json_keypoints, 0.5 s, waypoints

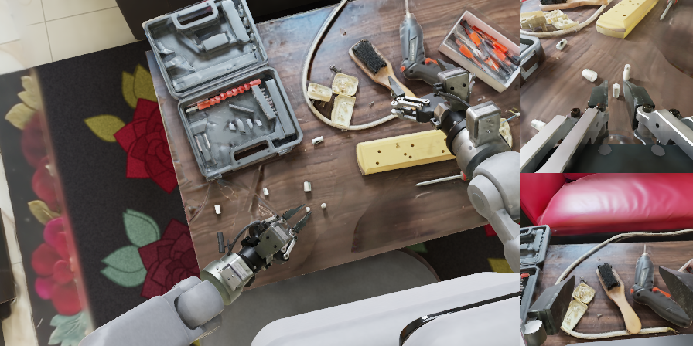R 419 -216 194, 80 11 -59, 14 -99 0, 88. L 232 9 29, 44 -78 -45, -88 -47 -4, 18. Camera 150 118 1274, 14 -3 -99, -22 -98 0
{"right": {"points": [322.9, -229.5, 265.0, 411.2, -162.3, 194.1, 426.5, -269.4, 194.4]}, "left": {"points": [179.2, 102.4, 83.2, 215.6, 0.2, 28.7, 248.6, 18.0, 30.3]}}

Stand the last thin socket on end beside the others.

{"left": {"points": [198.3, 102.3, 130.3, 219.3, 8.4, 56.2, 254.5, 16.4, 65.3]}}
